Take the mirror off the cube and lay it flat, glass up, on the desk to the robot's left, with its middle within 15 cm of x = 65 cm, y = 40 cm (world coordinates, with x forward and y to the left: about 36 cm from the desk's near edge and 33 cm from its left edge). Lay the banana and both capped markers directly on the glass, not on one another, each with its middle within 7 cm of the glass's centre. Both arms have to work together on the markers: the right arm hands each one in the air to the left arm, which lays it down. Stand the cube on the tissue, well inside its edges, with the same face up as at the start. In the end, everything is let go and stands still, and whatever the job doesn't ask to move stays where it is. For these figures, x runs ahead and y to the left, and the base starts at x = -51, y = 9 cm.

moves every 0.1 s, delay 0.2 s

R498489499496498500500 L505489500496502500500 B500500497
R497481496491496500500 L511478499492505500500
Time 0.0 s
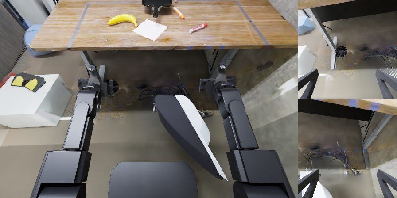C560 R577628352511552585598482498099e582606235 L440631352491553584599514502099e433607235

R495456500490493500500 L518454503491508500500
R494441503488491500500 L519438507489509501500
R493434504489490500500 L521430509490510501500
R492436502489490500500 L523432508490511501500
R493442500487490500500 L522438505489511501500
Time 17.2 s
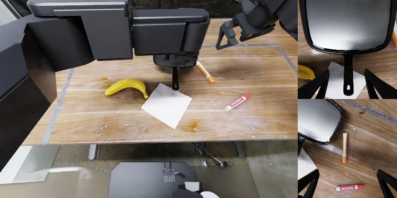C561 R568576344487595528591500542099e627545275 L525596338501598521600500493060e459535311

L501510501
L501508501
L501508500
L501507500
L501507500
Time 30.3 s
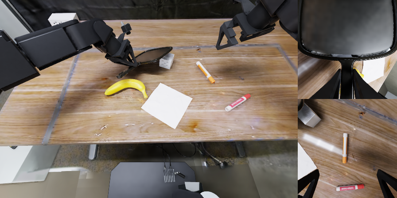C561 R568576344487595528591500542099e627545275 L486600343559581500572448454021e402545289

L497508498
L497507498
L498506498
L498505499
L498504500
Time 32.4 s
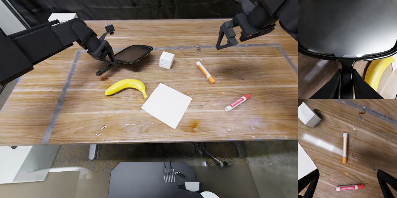C561 R568576344487595528591500542099e627545275 L460608352550586497564460434021e401543289

L464501509509510505490
L464500509510511505490
L462499509511511504490
L462499507511511503490
L475496506507505502490
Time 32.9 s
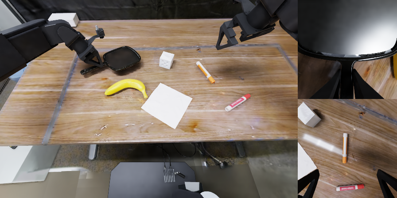C561 R568576344487595528591500542099e627545275 L444612354542591500548478415021e400542288

L479495505506505501490
L482496503508509501490
L480496504508507501490
L487493504505504500490
L489492504504503499490
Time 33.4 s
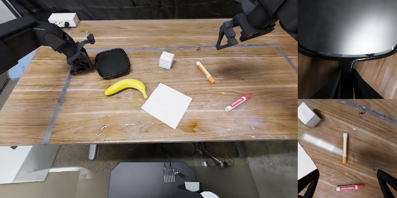C561 R568576344487595528591500542099e627545275 L433616354538592505535490407021e399540288

L490493504505504500490
L490493504505503500490
L490493504504503500490
L491493503504503500490
L491494503504503500490
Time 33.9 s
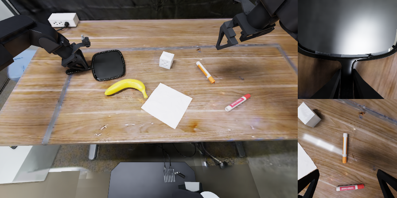C561 R568576344487595528591500542099e627545275 L428616354538592507529495404021e398540287

L490495502504503500490
L491495501503503501490
L493496501
L496495501
L497496501
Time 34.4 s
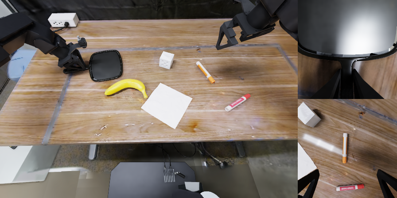C561 R568576344487595528591500542099e627545275 L426616354539592509524499403021e397539287

L497495501
L497495501
L498496501
L500496502
L502496502
L503497502
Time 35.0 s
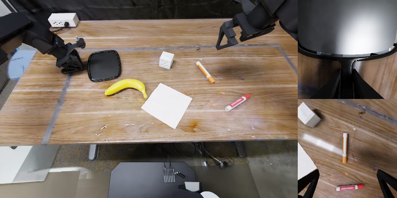C561 R568576344487595528591500542099e627545275 L424616354537592509525499403021e396539287

L503497502
L502497502
L502498501
L502499501
hold
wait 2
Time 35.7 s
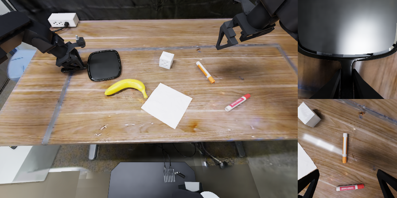C561 R568576344487595528591500542099e627545275 L425615354537592509524500403021e396538287

L501500500499499500540
L501500500499500500540
L500501501500500499540
L498503499500500501525
L498503498499499501511
L501503498499500499505
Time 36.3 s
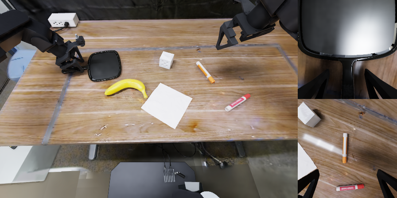C561 R568576344487595528591500542099e627545275 L424615355537592510524501403067e396538287

L501502499
L497503499
hold
R494502503501498500500 L500488499
R488504505501495500500 L500475499
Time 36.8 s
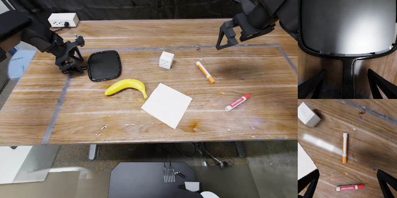C561 R568576344487595528591500542099e627544275 L424615355538592510524500403071e396537286

R482507507500493500500e493490513 L507465499
R477509508500492501500e492487516 L510459498
R483505508500493499500 L512466496502503501500
R480506509500492500500 L520480490501505501500
R474509510500490501500e487490518 L527489487501504501500
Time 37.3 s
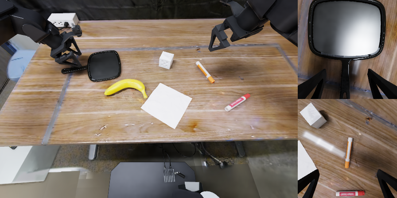C561 R561578347484595528586500551099e625541279 L428601353538592509525499403071e393534284

R471509511500489501500e485487521 L533494483501506501500
R476507512500489499500 L535495481500506499500
R474509513500490501500 L535498481499506499500
R472511511499490501500 L533501479499506500500
R473509511500490501500e480491520 L533502479499505500500
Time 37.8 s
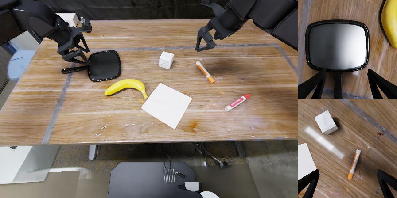C561 R549582352477594525574500567099e618539287 L442596349538592509521501402071e391532282

R474507513500490501500e480488520 L535501479499505500500
R478507513500490499500 L536500479499505500500
R474509513500491500500 L537501479500506500500
R472510512500490500500 L538501479499506499500
R473509513501490500500 L540501479499507499500
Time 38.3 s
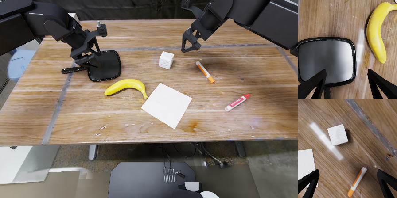C561 R536586356471593521560501580099e609537295 L455596342536593508518501402071e391533283

R476509515501491500500 L541501479499507499500
R478511514501491500500 L539501479499506500500
R488507510501496499500 L527502484499505499500
R490508509500497499500 L524505485499505499500e507512504
R490510508501495499500 L521508487499503500500e507513503
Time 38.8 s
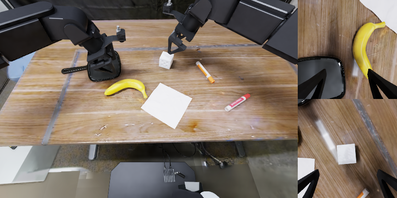C561 R523591361466593516546501589099e598538301 L470595336537593505512501401071e395536286

R489512509501496499500 L526507486500504498500
R491507504 L519502490501504499500
R497508503 L510505494
R500510503 L507510496
R499512501 L507512495
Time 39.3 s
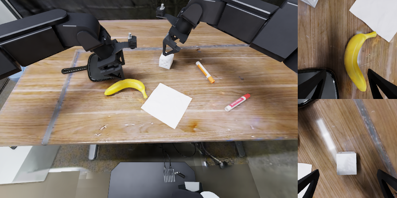C561 R520594363465592515541500591099e593539303 L476598332536593504510500401071e397539287

R497510500 L507511496
R497511499 L506509497
R497513498499498499500 L506510497
R498514498 L505511497
R498512499 L504509498
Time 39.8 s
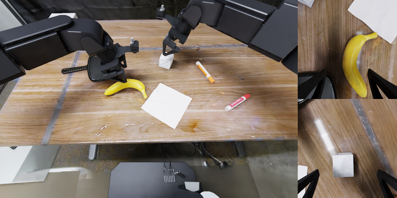C561 R520596364465592516540499592099e593539304 L478601331537593504509501400071e398541287

R498509498 L503507498
R499507498 L503505498
R498506498 L503504498
R498506498 L503504498
R498505498 L503504498
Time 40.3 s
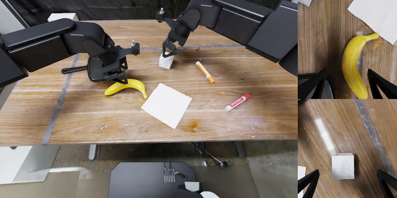C561 R520598364465592516540500592099e592540304 L478603331537593504509501400071e398542287

R498504498 L502503498
R500503499 L501502499
hold
hold
hold
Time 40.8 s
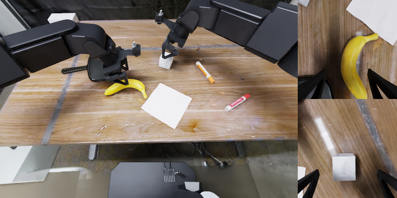C561 R520599364466593515540500592099e591541304 L479603331537593503509500400071e399543288

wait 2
R499510499 L500510499500501500500
R498517498 L501517499
R497522496 L501520497
R497518496 L500516498
R498511499 L500511500499501500500
R498508499 L500509500
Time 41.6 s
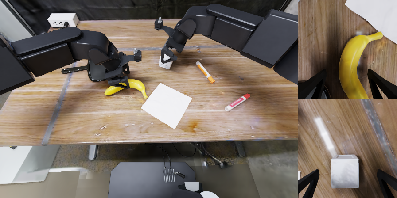C561 R519606363466593515540500592099e590543304 L479610330537593503508500400071e400545288

R499508499500499500500 L500508501
R498508498 L500507500
R499508499 L499508500
R498507499 L500507500
R498506499 L500506499
